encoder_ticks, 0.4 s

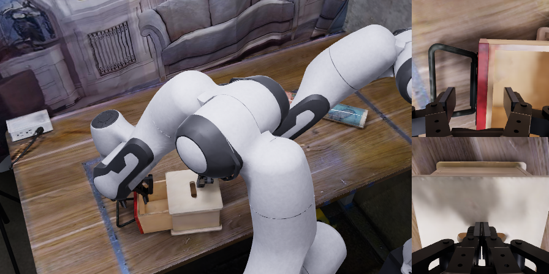R joints 25 24 24 -116 -8 148 116, 427 236 141, 5 19 -98, -95 32 1, 1. L joints 15 17 5 -131 -10 143 1, 487 418 88, -4 -10 -99, -29 -95 11, 50. Camera -324 591 1178, 62 -31 -72, -44 -90 0
2330,2325,2316,734,1957,3731,3366,1,2217,2241,2109,561,1930,3675,2056,50

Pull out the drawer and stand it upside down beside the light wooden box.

2332,2331,2312,722,1953,3753,3368,0,2220,2250,2101,555,1921,3688,2076,50
